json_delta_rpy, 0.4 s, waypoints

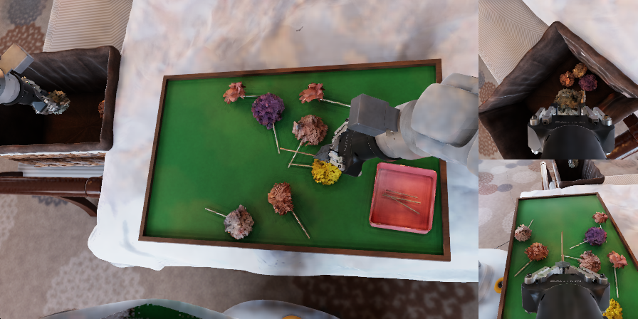R 392 -58 175, -2 64 -77, 100 3 0, 1. L 455 630 99, 23 21 -95, -48 -82 -30, 36. Camera 177 -186 914, 23 34 -91, 23 -93 -28

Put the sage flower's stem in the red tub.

{"right": {"position": {"x": -28.8, "y": -101.3, "z": -21.2}, "rotation": {"roll": -11.9, "pitch": 2.0, "yaw": -22.4}, "grip": 0.00}, "left": {"position": {"x": 9.2, "y": -2.6, "z": -127.1}, "rotation": {"roll": -2.3, "pitch": 2.8, "yaw": -0.4}, "grip": 0.00}}
